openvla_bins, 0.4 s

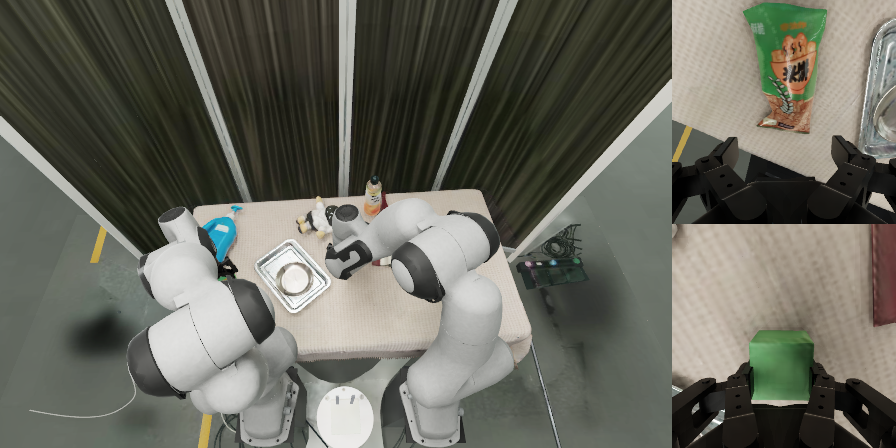R 34 139 1311, 1 53 85, 93 30 -19, 43. L -366 205 1134, 15 70 70, 82 -48 30, 85. Camera 1224, -1 -53 -85

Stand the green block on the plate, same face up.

125 114 104 128 126 125 7 128 128 128 128 128 128 255
